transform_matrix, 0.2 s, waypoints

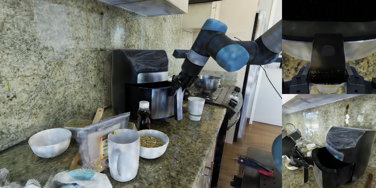R 482 -170 185, 46 -18 -87, -37 -93 0, 35. Camera 221 532 357, 52 -82 -25, -84 -54 2
matrix: 0.807 -0.373 0.458 0.482 -0.324 -0.928 -0.185 -0.170 0.494 0.001 -0.869 0.185; gripper: 0.035

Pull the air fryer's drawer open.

matrix: 0.806 -0.373 0.459 0.471 -0.324 -0.928 -0.185 -0.167 0.495 0.001 -0.869 0.185; gripper: 0.064
